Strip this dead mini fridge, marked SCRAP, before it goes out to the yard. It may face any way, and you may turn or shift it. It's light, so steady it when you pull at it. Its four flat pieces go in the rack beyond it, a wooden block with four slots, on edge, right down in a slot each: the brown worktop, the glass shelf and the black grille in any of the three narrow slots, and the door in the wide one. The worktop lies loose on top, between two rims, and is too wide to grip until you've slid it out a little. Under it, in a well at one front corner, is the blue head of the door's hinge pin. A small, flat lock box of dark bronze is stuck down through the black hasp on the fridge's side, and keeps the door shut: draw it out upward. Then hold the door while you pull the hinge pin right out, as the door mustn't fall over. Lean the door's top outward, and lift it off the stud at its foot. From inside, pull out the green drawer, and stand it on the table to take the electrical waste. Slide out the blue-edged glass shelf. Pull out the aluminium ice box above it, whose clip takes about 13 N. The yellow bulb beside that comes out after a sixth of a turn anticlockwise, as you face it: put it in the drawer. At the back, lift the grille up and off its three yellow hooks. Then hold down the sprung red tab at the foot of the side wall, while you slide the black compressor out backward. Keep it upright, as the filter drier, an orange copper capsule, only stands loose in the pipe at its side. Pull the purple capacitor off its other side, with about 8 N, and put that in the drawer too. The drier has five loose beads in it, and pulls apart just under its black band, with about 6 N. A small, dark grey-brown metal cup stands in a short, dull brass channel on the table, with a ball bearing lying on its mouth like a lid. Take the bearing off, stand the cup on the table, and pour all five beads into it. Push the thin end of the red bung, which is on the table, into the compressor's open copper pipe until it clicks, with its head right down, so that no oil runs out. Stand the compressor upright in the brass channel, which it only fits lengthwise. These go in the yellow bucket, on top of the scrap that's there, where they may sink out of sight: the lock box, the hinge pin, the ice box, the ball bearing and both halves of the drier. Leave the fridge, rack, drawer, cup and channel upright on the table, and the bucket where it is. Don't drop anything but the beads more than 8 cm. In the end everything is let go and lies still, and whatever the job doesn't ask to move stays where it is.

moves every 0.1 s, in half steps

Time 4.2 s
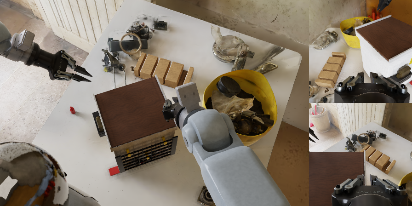C562 R514711364480576562595499532016e558626233 L457723386577563493480513403017e327683336

R485492527482494501500 L515480454513532511500
R502492515 L516480452513534511500
Re468470504 L515482454514532513500
Re457462506 L515482454515532514500
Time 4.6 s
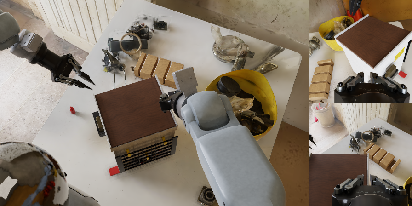C562 R513710366478578558594501534016e551618240 L460720377568571482456519412017e332674343

R509500500 L514482453513532515500
R507502500 L514482455514532517500
R503500501e473478506 L514484455513530518500
Re465472506 L515484457513530518500
